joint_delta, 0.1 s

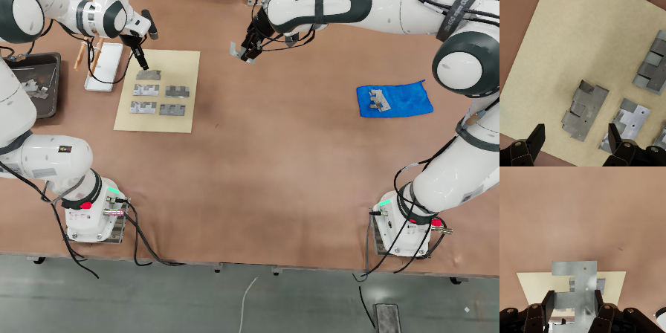R joints 28 20 20 -105 22 142 120, 451 36 257, -3 48 -88, -100 -2 3, 51. L joints 1 18 -9 -128 2 146 54, 541 442 79, -1 -4 -100, -89 -45 3, 76. Camera -285 1 1067, 37 0 -93, 4 -100 2

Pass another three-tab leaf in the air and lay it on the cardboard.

R524544492520478536513481 L479447499474463469360499
